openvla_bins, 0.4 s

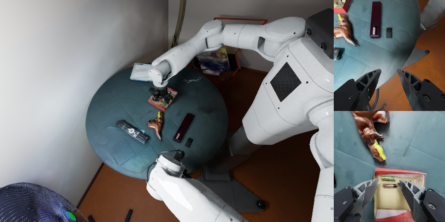R -30 -55 904, 0 57 82, -86 -41 28, 53. L 41 249 640, 18 26 95, 87 40 -28, 41. Camera 753, 0 -57 -82

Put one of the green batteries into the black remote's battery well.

128 131 135 128 131 133 174 128 128 128 128 128 128 130
